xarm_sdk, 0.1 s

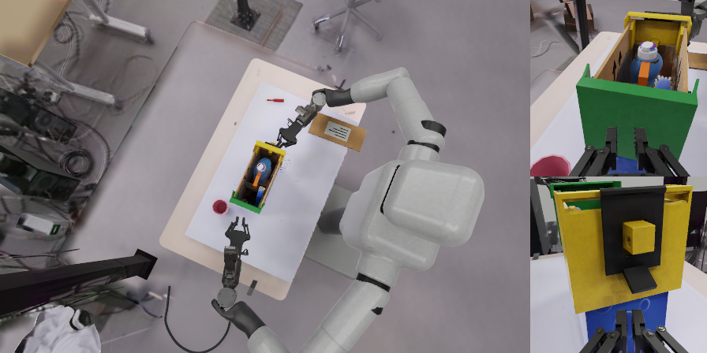R 401 -143 123, 29 96 2, 96 -29 0, 5. L 408 194 208, 29 -94 -18, -96 -29 0, 16. Camera 313 192 1240, 8 -17 -98, -91 -42 0
right.set_servo_cartesian([401.2, -143.1, 122.5, -4.5, -88.7, -102.4])
right.set_gripper_position(59)
left.set_servo_cartesian([407.9, 194.0, 208.5, -179.1, -79.7, -74.0])
left.set_gripper_position(182)

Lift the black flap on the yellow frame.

right.set_servo_cartesian([415.9, -135.0, 126.6, 107.4, -89.5, -209.3])
right.set_gripper_position(52)
left.set_servo_cartesian([407.8, 194.1, 208.3, -179.7, -79.7, -73.5])
left.set_gripper_position(190)
